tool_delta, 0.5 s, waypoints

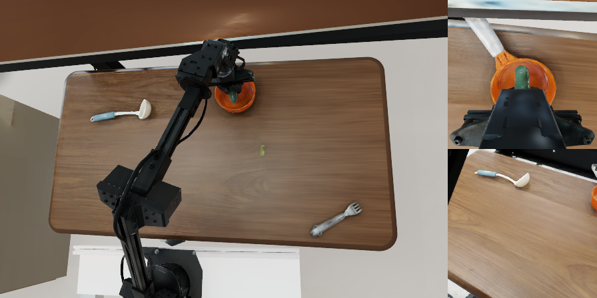R -107 652 266, 1 100 1, 100 -1 4, 17. Camera 711, -18 96 20, 98 19 0

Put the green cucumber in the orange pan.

R500500522499499500483
